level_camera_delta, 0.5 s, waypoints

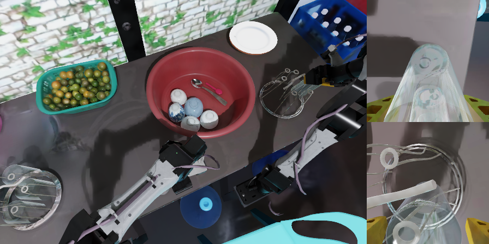R 512 652 464, -31 90 29, 95 29 11, 74. L -19 727 111, -1 100 -1, 41 0 -91, 55. Camera 808, 0 91 41, 100 0 0

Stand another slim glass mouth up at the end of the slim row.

R500500500500500500472 L499500500500500500514
